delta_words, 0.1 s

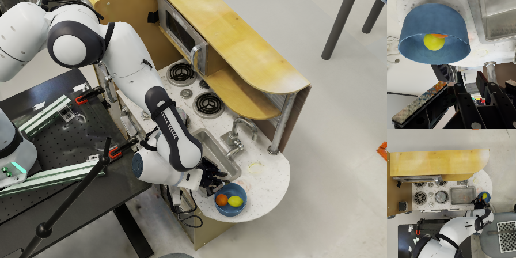R 103 1187 562, 76 63 18, -23 -1 97, 25. Camera 1363, 0 84 54, 100 0 0

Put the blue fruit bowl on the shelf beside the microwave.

R left 8 away 1 tipaway 0 open 1
